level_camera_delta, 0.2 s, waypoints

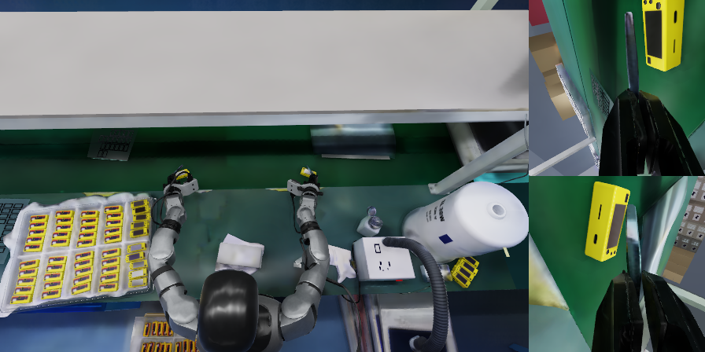R 211 960 434, 27 51 82, -2 -85 53, 8. L -344 955 424, -32 52 79, 3 84 -53, 4. Camera 1017, 2 91 41, 100 -2 0

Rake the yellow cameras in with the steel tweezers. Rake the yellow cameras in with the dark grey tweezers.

R498506500499501501492 L498508498499500500496
